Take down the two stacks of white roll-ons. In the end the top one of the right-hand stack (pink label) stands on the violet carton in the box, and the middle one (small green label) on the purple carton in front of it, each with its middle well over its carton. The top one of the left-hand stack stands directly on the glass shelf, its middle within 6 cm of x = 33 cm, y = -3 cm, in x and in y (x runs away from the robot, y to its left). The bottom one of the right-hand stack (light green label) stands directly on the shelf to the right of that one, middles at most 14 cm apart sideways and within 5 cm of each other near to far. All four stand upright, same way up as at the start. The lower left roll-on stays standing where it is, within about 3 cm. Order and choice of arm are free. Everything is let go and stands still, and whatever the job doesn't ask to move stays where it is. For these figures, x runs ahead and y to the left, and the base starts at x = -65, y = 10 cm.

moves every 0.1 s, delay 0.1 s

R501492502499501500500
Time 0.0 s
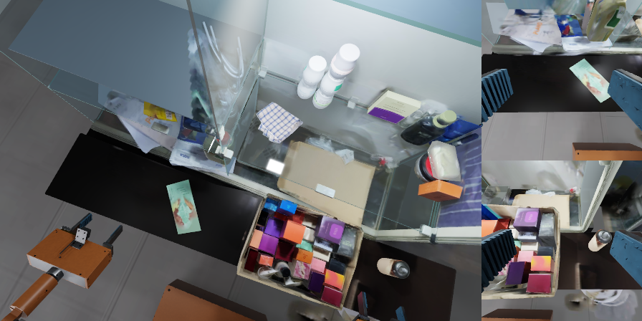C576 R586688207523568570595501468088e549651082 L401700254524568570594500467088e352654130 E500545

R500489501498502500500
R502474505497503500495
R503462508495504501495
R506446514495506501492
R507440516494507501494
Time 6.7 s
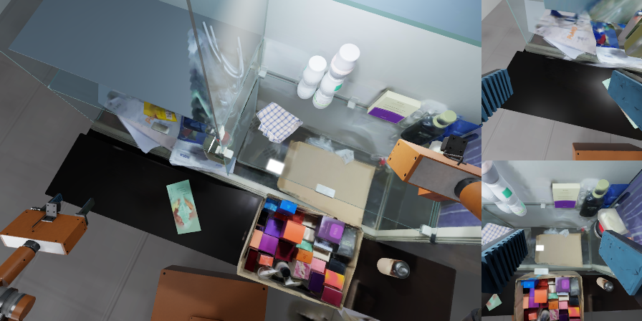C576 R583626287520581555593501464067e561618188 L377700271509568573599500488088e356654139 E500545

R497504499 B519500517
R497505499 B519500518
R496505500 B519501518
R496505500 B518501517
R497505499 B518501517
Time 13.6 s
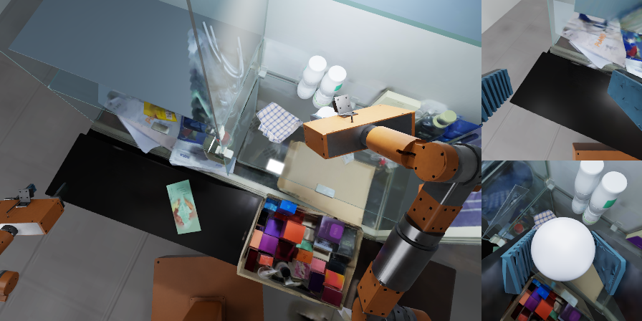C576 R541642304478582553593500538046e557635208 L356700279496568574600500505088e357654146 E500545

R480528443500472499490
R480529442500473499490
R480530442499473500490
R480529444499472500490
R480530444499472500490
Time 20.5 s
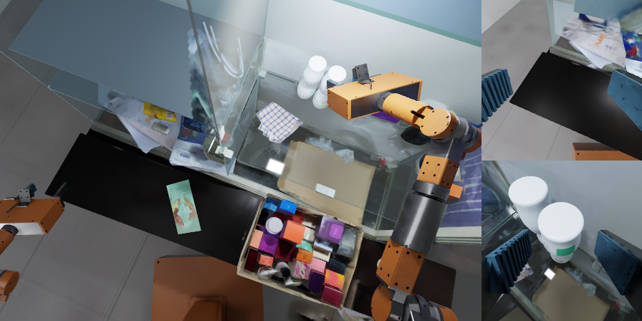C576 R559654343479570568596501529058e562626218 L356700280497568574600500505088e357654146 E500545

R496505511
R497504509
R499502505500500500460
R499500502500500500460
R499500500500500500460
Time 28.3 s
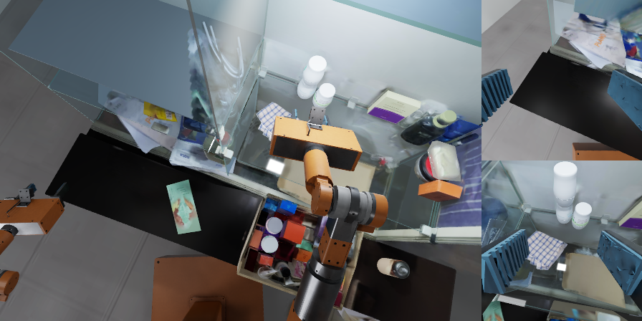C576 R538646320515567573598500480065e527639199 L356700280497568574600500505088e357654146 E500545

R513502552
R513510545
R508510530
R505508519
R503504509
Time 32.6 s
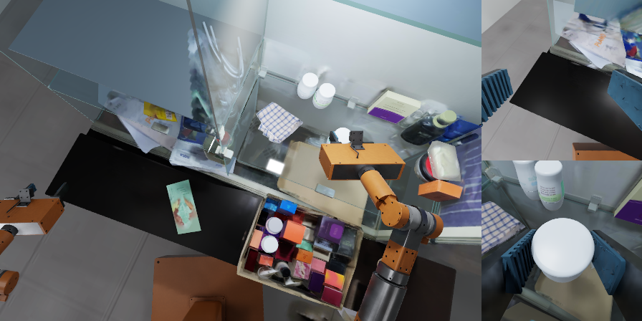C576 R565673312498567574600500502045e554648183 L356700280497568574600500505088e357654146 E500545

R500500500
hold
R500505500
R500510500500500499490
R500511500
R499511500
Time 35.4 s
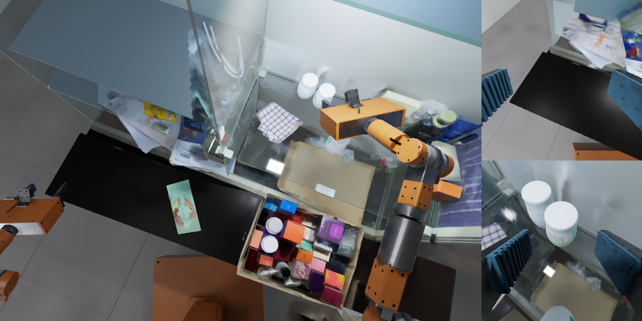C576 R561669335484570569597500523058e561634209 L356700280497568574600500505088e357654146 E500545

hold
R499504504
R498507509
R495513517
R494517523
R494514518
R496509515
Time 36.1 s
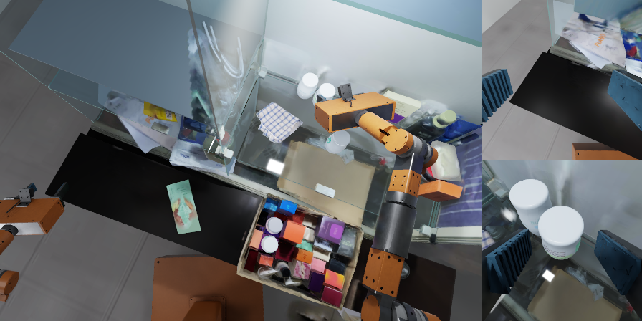C576 R559675343484570569597500523058e559631214 L356700280497568574600500505088e357654146 E500545

R498506511
R498505509
R498503504500499499460
R499501501500499499460
R500500501500500500460
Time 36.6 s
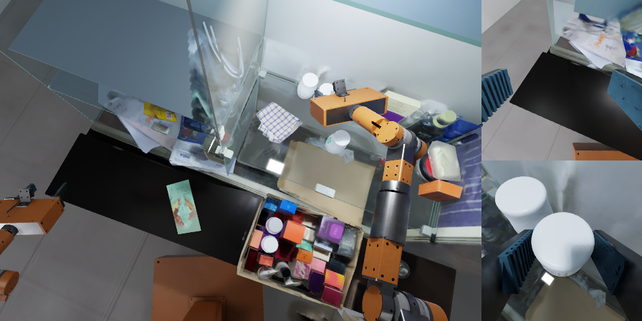C576 R558678347484571569597499524045e559627218 L356700280497568574600500505088e357654146 E500545

R500500500500500500460
R500499500500500500460
R500499500500500500460
R501494498
R503489496500501501490
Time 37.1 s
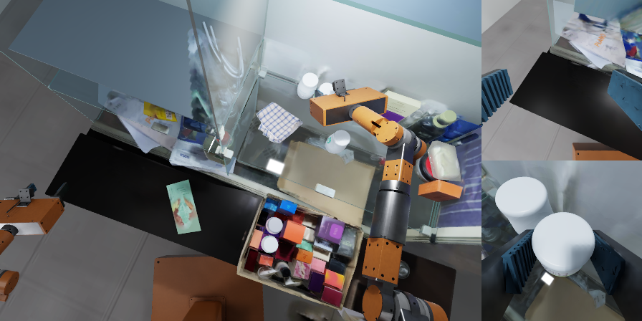C576 R558677347483571569597500524045e559628217 L356700280497568574600500505088e357654146 E500545

R511490490500502500490
R518493484500503500490
R529496476500504500490
R537496469500505500490
R540497460500507500490
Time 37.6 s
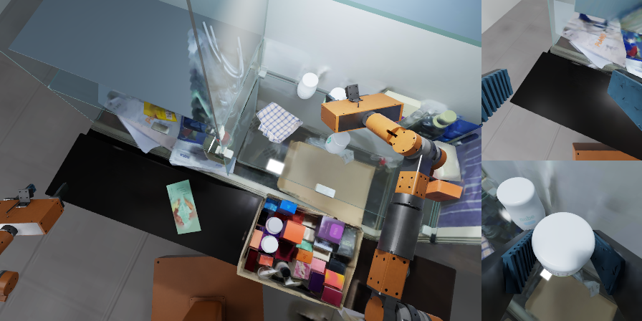C576 R568673338487570570598500519045e563634208 L356700279496568574600500505088e357654146 E500545

R538498454500507500490
R529501450500507500490
R523501445500507499490
R515503451500506499490
R511503458500505500490
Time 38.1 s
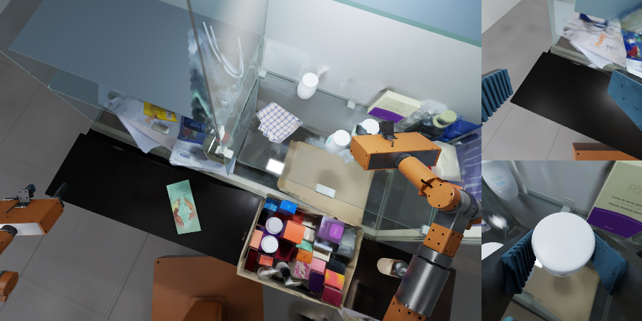C576 R584672312496570571600499506045e568644189 L356700279496568574600500505088e357654146 E500545

R507503471499503500490
R505503481
R502501491
R500499498
hold
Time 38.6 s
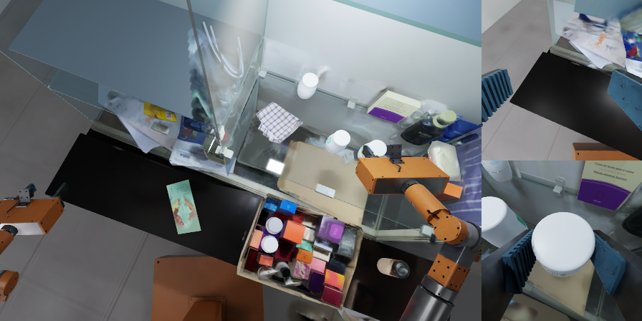C576 R586673303498571570600499503045e569648179 L356700279496568574600500505088e357654146 E500545

hold
hold
R501506500
R501512500
R500512500
R500511499
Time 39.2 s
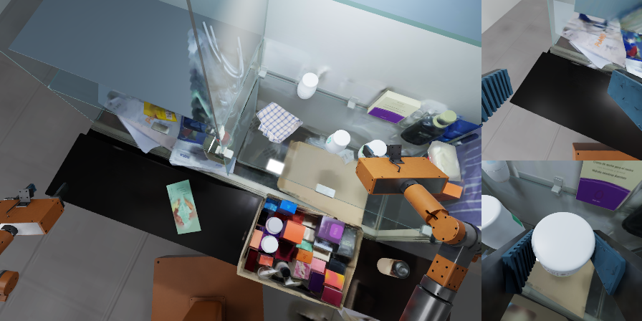C576 R587676303499571571600499502045e569648178 L356700279496568574600500505088e357654146 E500545

R500507499500501501522
R500503500500501501522
R500500500500500500519
R500500500500500500507
hold
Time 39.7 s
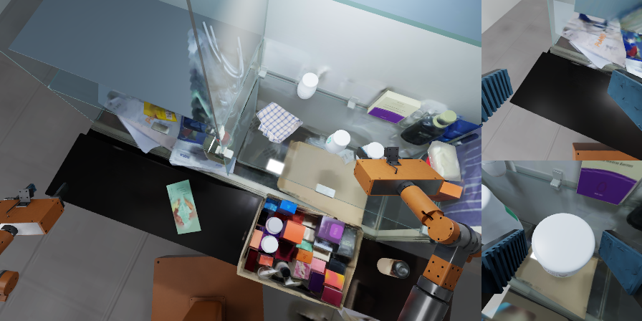C576 R587678303499571571600500502066e569648177 L356700279496568574600500505088e357654146 E500545

hold
R500492498
R500484497
R498472487
R496465477500500499500
R495467468
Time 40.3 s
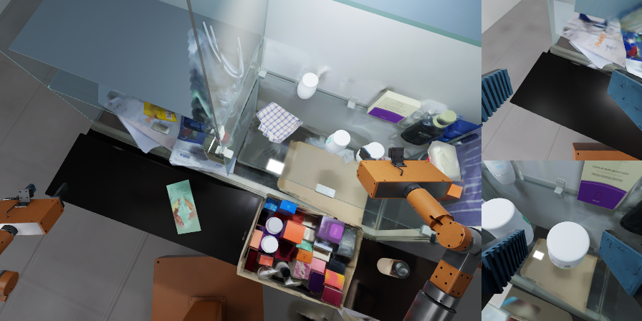C576 R585669299498571571600500502066e569648176 L356700279496568574600500505088e357654146 E500545

R493470462
R494479471
R497488481
R499495491
R500499498
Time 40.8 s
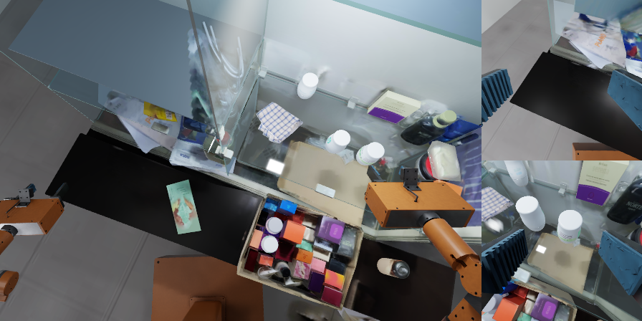C576 R583657285499570571600499502066e571649168 L356700279496568574600500505088e357654146 E500545

hold
hold
hold
hold
hold
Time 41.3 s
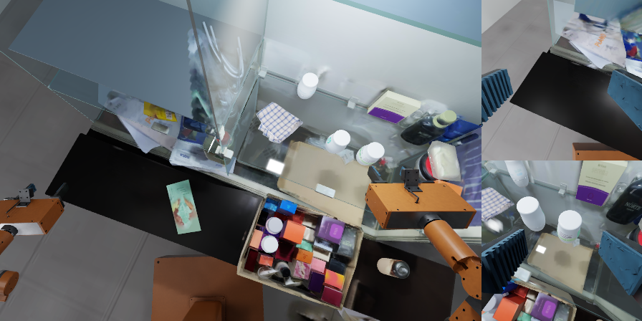C576 R583657285499570571600499502066e571649168 L356700279496568574600500505088e357654146 E500545

hold
hold
hold
hold
hold
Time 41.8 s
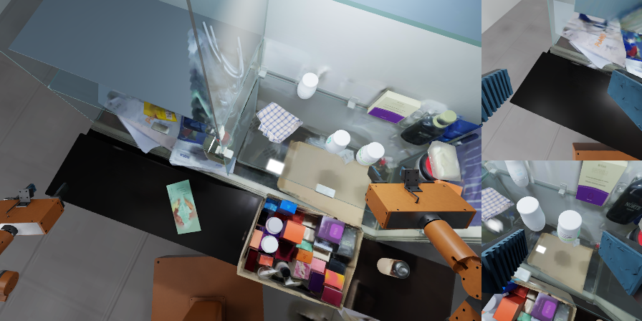C576 R583657285499570571600499502066e571649168 L356700279496568574600500505088e357654146 E500545

hold
hold
hold
hold
hold
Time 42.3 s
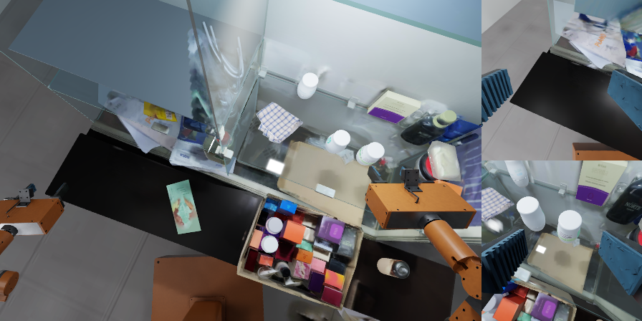C576 R583657285499570571600499502066e571649168 L356700279496568574600500505088e357654146 E500545

done
